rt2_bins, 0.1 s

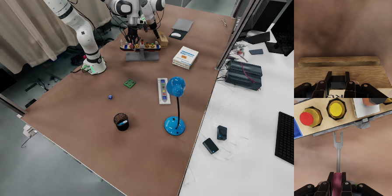R 264 -318 191, 7 -28 -96, 96 27 -1, 18. L 301 104 82, 29 26 -92, -62 78 3, 27. Camera 856 -1152 849, -28 52 -81, 88 47 -1

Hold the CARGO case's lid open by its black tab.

0 128 128 128 128 128 128 255 127 127 126 131 125 128 255
